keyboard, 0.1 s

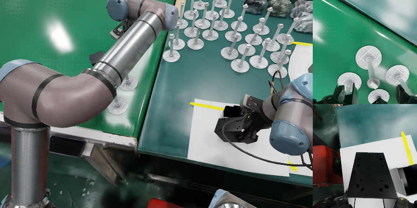R 277 718 329, -23 97 10, 40 0 92, 63. L -162 699 694, -32 94 -13, 29 -3 -96, 87. Camera 880, -3 85 53, 100 4 0

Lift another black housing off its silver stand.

R> x39 L> a18 w5 q1 j1
